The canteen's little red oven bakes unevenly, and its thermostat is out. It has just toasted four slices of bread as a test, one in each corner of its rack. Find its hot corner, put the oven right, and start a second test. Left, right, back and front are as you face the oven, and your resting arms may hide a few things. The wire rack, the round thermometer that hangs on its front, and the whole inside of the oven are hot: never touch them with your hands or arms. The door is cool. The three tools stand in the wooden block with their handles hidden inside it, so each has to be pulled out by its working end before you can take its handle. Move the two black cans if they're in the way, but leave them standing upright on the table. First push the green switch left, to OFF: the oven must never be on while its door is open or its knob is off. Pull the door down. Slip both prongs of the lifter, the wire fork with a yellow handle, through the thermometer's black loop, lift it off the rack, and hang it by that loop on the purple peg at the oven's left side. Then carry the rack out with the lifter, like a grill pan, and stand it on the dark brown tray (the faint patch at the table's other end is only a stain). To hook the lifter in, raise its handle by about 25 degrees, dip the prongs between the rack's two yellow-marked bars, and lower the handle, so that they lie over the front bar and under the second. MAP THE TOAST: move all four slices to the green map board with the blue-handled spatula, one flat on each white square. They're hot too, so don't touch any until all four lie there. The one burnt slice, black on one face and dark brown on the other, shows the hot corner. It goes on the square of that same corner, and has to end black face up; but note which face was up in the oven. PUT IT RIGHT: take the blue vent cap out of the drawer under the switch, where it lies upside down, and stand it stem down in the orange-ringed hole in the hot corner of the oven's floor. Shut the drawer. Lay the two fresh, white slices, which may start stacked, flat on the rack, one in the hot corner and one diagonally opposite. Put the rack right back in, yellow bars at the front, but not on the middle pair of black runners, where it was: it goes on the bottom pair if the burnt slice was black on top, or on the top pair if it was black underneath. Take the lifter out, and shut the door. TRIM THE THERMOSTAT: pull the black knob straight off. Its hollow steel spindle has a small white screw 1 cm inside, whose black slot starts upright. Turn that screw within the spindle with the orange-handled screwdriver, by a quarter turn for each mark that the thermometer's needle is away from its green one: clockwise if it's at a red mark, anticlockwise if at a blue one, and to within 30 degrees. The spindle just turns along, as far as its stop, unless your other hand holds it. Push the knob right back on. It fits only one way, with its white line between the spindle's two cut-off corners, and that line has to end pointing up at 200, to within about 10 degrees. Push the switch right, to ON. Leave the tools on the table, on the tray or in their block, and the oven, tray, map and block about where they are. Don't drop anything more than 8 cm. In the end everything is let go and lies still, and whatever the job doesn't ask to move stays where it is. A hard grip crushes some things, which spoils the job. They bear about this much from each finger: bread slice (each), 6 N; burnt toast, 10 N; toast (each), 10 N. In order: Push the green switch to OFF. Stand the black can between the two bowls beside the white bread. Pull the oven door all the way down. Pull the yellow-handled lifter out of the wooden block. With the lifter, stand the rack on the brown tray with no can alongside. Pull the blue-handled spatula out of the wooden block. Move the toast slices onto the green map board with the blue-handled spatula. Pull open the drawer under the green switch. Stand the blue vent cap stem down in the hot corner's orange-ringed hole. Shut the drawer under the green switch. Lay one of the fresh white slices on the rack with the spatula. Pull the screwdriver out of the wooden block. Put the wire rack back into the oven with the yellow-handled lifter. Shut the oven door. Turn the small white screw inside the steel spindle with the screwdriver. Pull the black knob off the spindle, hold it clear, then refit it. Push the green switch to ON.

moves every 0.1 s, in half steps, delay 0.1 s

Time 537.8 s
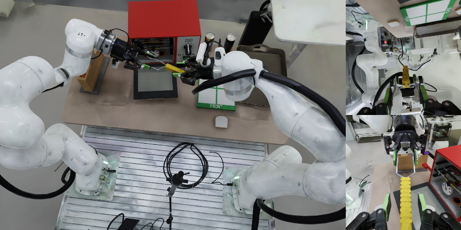C567 R506714394411537526528501596050e617659281 L483713402591532474528500596049e385659310

R476508505
R479508506
R485502506
R488502503
R487502506
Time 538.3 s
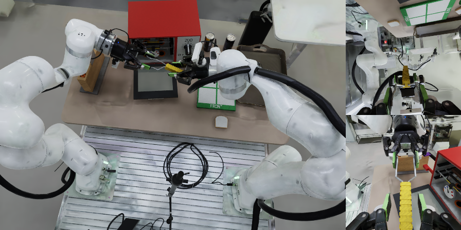C567 R501716395410536525527501596050e614658284 L483713402591532474528500596049e385659310

R487504506
R487504506
R492502503
R496498502500500502460
R498496500500500502460
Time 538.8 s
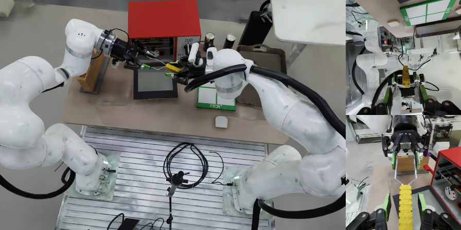C567 R499717396410536525527501596047e613658286 L483713402591532474528500596049e385659310

R500498500500500502460
R500498500500500500463
R500498500500500500473
R500498498500500500480
R500498498500500500480
